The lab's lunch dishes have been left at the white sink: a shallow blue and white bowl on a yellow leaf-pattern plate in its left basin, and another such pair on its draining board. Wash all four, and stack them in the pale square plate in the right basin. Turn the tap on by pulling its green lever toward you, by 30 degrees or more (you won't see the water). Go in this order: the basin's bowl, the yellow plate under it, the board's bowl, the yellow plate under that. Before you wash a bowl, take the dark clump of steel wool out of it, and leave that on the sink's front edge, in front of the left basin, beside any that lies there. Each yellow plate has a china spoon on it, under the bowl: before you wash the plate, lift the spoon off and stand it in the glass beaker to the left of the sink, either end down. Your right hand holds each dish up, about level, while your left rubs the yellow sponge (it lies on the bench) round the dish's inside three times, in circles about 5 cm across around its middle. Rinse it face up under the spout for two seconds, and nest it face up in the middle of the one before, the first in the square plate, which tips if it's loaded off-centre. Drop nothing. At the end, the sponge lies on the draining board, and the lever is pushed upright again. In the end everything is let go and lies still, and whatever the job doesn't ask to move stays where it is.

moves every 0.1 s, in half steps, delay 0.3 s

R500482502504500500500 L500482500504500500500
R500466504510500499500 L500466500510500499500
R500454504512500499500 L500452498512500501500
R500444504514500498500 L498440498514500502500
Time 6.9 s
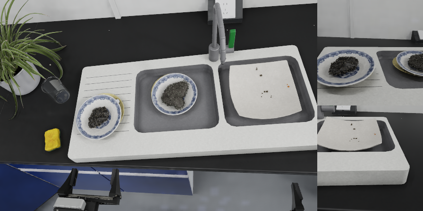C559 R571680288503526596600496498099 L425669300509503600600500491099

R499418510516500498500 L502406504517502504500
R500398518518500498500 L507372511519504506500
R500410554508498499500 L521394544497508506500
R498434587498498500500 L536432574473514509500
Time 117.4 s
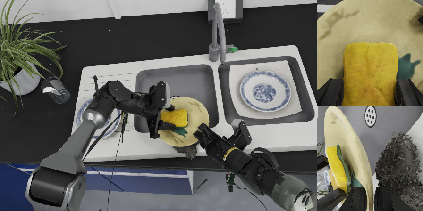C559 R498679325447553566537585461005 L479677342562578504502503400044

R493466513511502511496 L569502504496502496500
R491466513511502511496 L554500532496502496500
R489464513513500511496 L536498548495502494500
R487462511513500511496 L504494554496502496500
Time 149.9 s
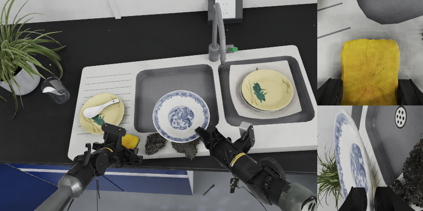C559 R499672326441533574521594475005 L438698327517586549594502465045

R500496500 L500534460480500500500
R500496500 L498534460478500500500
R500496500 L498534460480500500500
R498496500 L500510464482504500500
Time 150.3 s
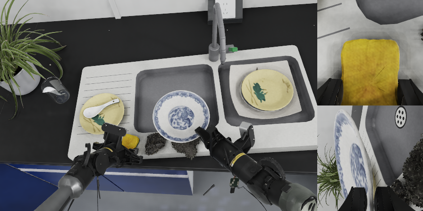C559 R499672326441533574521594475005 L438698327517586549594502465045

R498496500 L504486467484510500500
R500496502 L513440468484522498500
R500496502 L517402470486532498500
L529374469483542496500
R498496500 L536362466483550494500
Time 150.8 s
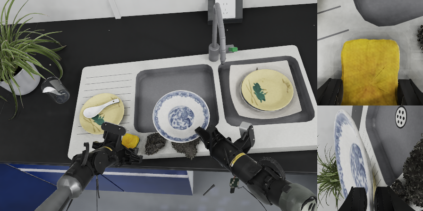C559 R499672325441533574521594475005 L439695327518586548593501463045

R498496500 L576382473481568492500
R498496500 L612406479481582492500
L650454491483590492500
L671492495483594492500
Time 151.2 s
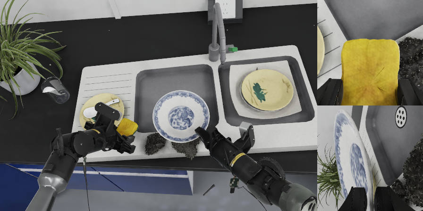C559 R499672325441533574521594475005 L442670330529584545583502444045

L669508501487588489500
L661508504491580489500
L622502496493560489500
L589498488493544489500
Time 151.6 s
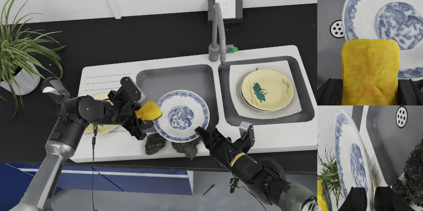C559 R499672326441532574521595475005 L464659338547583529549503413045

L549496470489528491500
L528494459485518494500
L515494450483514494500
L512494448481512494500
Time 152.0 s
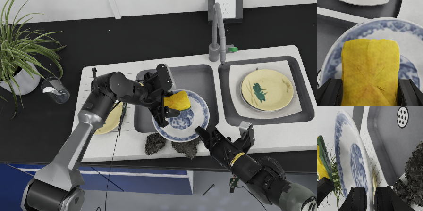C559 R499671326441532574521595475005 L482661346556581519523506403045

L512494446481512496500
L510494447481512496500
L510496449481512496500
L510496449481512496500
L510494449481512496500
L510496449481512496500
L510496449481512496500
L510496449481512496500
L510494449481512496500
L510494447481512496500
L507496453483510496500
L505496457485510496500
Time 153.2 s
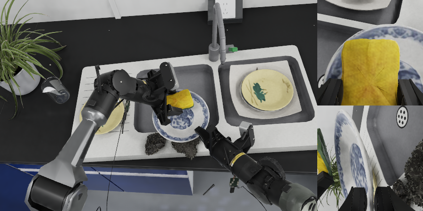C559 R499672326441532574521595475005 L484661347557580518521507403045

L506496459488508497500
L504496459486508498500
L504496459486508498500
L504496459488510497500
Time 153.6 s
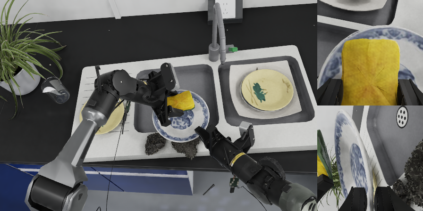C559 R499672326441532574521595475005 L485661346558580516521505402045

L504496459488508497500
L504496459488508497500
L504496459486508498500
L504496459486508498500
L504496459488508497500
R500500500498500498495 L509524453488520499500
R500500502496500496495 L516554446488530503500
R500502502493500495495 L522572441488538503500
R500504500493500495495 L524578441488540503500
R500504498 L501560472496528500500
L480540500504518498500
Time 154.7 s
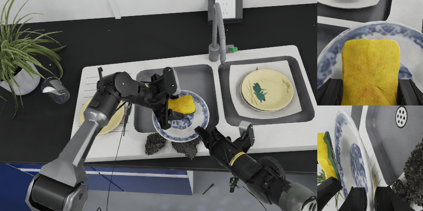C559 R499671326441534573522594474005 L486665344557581512513506401045

R498494502 L458516485498510496500
R496488504504500504496 L441500458488508497500
R496484504507500505496 L447500423476508499500
R499482506507500505496 L459502400468508500500
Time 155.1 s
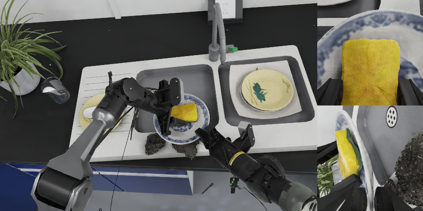C559 R499674325442540571525592470005 L486673345558581510500512401045

R499482508507500507496 L494508390464508500500
R501482508507502507496 L519512385462510500500
R503484508505502508496 L546516410466508500500
R503484510505504508496 L565518432472508499500
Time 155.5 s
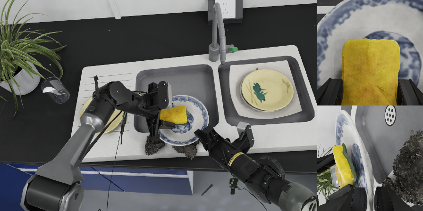C559 R499674324442540571527592470005 L479673341557581510501511401045

R503486508505504509496 L564514465482508498500
R503484510505504509496 L561512489488508497500
R501484510505502509496 L534508512496506496500
R501482508505502508496 L511504527500504496500
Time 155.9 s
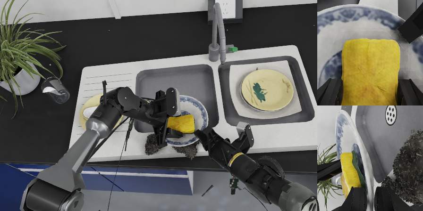C559 R499674324442540571528592471005 L486673335558582504501504400045

R497482506507500507496 L481502524502506498500
R494484505507500505496 L458498517500506500500
R494484503507500505496 L436498487492506501500
R496486502507500505496 L427498460484506502500
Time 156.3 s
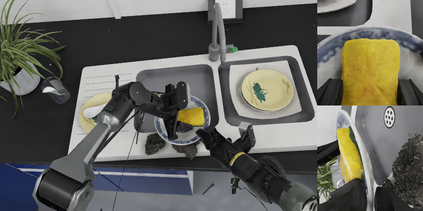C559 R500674325442540571526592469005 L492674342559580508501509400045

R498488504507500505496 L437500426476508501500
R498488504505500506496 L449502403468508502500
R501488506505502506496 L484508389464510500500
R503490506505502508496 L509512382460510500500
